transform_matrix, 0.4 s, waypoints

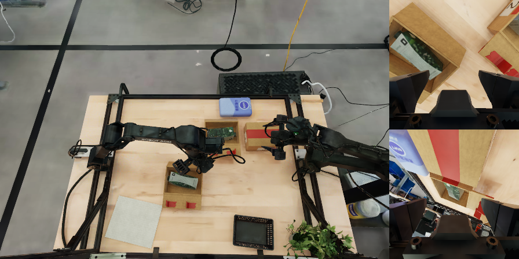R 96 -257 135, 32 68 -66, -92 5 -40, 80. L -15 30 131, -4 -8 -100, 63 -78 3, 80. Camera -290 16 1059, 41 2 -91, 1 -100 -2
right matrix: 0.240 -0.916 0.321 0.096 -0.731 0.046 0.681 -0.257 -0.638 -0.398 -0.659 0.135; gripper: 0.080
left matrix: 0.778 0.626 -0.040 -0.015 0.623 -0.779 -0.076 0.030 -0.079 0.035 -0.996 0.131; gripper: 0.080

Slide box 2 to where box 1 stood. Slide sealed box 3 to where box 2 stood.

right matrix: 0.091 -0.983 0.157 0.127 -0.973 -0.054 0.225 -0.337 -0.213 -0.173 -0.962 0.125
left matrix: 0.293 0.955 -0.031 0.096 0.943 -0.295 -0.154 -0.008 -0.156 0.016 -0.988 0.131
